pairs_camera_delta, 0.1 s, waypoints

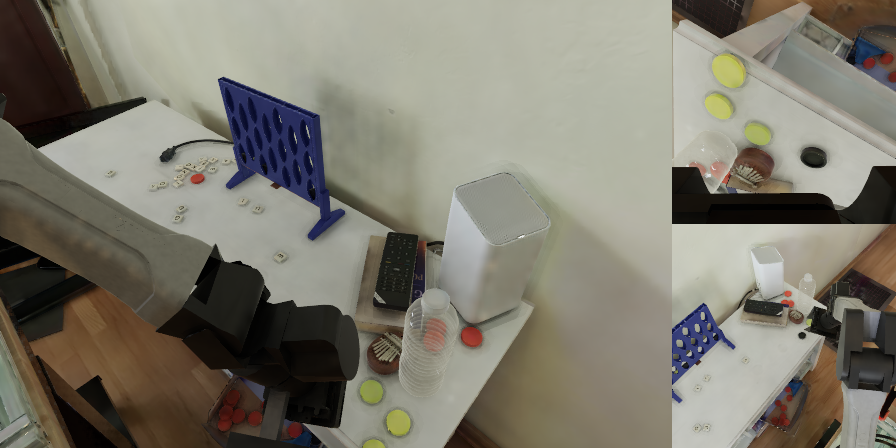R -2 174 555, 37 51 77, -91 5 41, 46. Camera 585, -5 -72 -69

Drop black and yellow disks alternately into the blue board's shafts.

position x=+19 y=+22 z=-9 rotation rx=+6.7 ry=+2.4 rz=+8.3 grip=-1
